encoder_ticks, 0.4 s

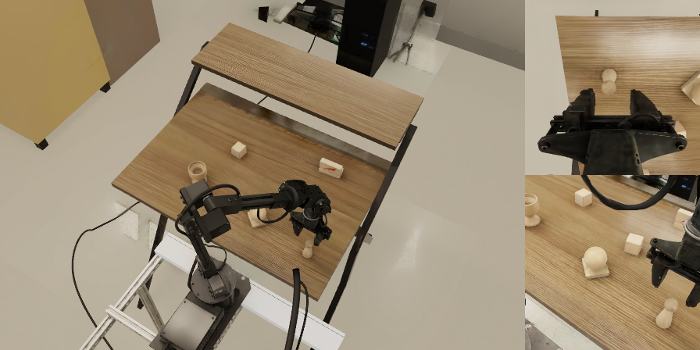R joints -31 -5 35 1 61 -32, 203 -131 92, 1 1 -100, 2 100 1, 39. Camera -331 -321 1102, 50 29 -81, 50 -86 0
1690,1989,2443,2061,2737,1688,39

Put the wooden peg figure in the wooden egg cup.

1681,2018,2443,2060,2726,1681,38
